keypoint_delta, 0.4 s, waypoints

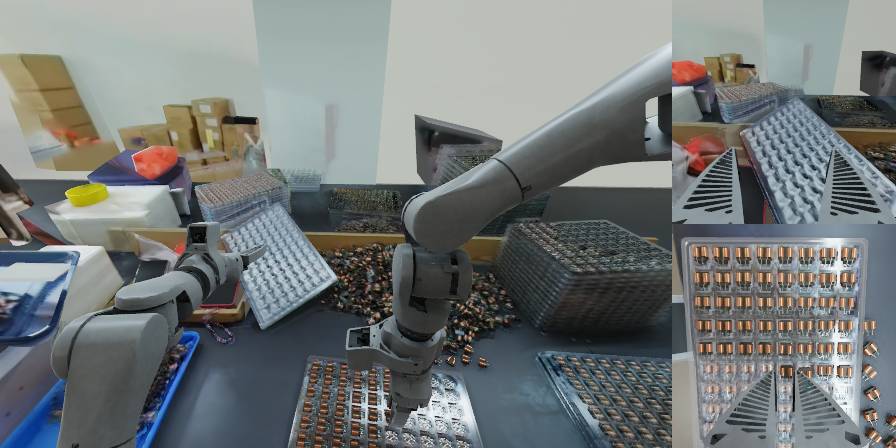R 112 554 260, 0 100 0, 11 0 99, 23. L -243 397 566, 0 34 94, 100 0 0, 119. Base. Camera 600, 0 50 87, 100 -1 0

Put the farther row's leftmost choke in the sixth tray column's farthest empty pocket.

R512487519495500493505500507 L500500500500500500500500500 B500500500
